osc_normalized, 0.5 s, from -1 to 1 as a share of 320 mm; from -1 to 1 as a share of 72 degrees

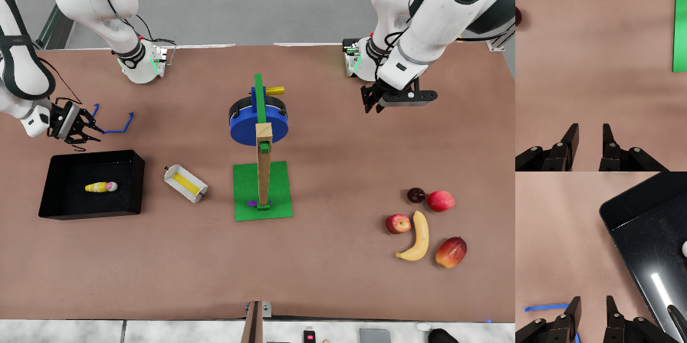R 385 -590 130, -4 37 -93, 93 -33 -17, 31. L 398 360 314, -2 0 -100, 1 -100 0, 29. Camera 819 26 939, -33 -2 -94, 0 100 -2

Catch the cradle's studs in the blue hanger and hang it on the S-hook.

[-0.237, -0.269, -0.159, -0.218, 0.001, -0.083, 0.30, 0.000, 0.001, -0.001, 0.000, 0.000, 0.000, 0.36]
